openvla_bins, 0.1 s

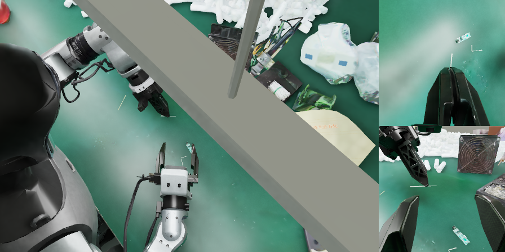R -23 49 661, 5 -91 42, 100 6 0, 55. L -54 -31 720, 48 67 57, 4 63 -77, 0. Camera 722, 0 -38 -92

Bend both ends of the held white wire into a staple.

128 126 129 128 128 128 175 130 132 126 120 128 129 0
